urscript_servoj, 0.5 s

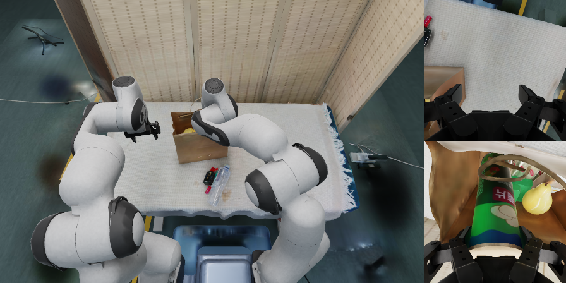R joints 37 16 -11 -107 -5 144 141, 633 58 278, 36 7 -93, -41 91 -9, 64. L joints -10 -19 18 -133 7 114 127, 443 326 330, -1 0 -100, -22 98 1, 79. Camera -131 27 1205, 55 1 -84, 4 -100 1
servoj([0.6503, 0.2822, -0.1914, -1.8718, -0.0898, 2.5046, 2.4591]) # right
rq_move(64) # right
servoj([-0.1670, -0.3358, 0.3102, -2.3204, 0.1138, 1.9894, 2.2134]) # left
rq_move(17) # left

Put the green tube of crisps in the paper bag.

servoj([0.6492, 0.3483, -0.1929, -1.9198, -0.0903, 2.6226, 2.4725]) # right
rq_move(184) # right
